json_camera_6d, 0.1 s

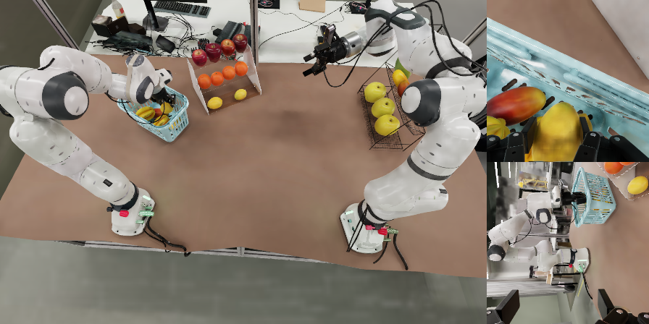R 252 -392 978, -90 42 7, 20 28 94, 89. L -398 -299 1231, 3 25 97, 99 11 -6, 55. Camera 1112, 1 -44 -90
{"right": {"position": [0.252, -0.392, 0.978], "rotation": [-0.381, -0.862, 0.335, 0.200, 0.277, 0.940], "gripper": 0.089}, "left": {"position": [-0.398, -0.299, 1.231], "rotation": [0.121, -0.963, 0.242, 0.992, 0.110, -0.059], "gripper": 0.055}}

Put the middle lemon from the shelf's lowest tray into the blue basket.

{"right": {"position": [0.252, -0.392, 0.978], "rotation": [-0.382, -0.862, 0.335, 0.201, 0.276, 0.940], "gripper": 0.089}, "left": {"position": [-0.397, -0.289, 1.251], "rotation": [0.113, -0.964, 0.241, 0.993, 0.100, -0.066], "gripper": 0.014}}
